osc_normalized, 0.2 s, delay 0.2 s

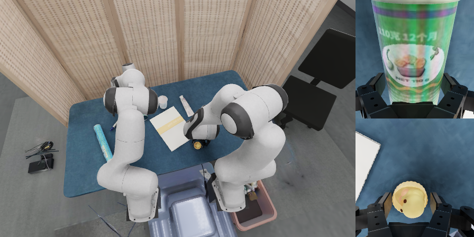R 255 -114 25, -20 12 -97, -52 -85 0, 52. L 584 263 36, -34 -7 -94, 20 -98 0, 72. Camera -186 43 1126, 51 -3 -86, -9 -100 -2

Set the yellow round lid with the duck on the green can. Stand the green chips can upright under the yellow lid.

[0.000, 0.000, 0.000, 0.003, 0.003, -0.002, 0.90, 0.000, 0.000, 0.000, 0.000, 0.000, 0.000, 0.42]
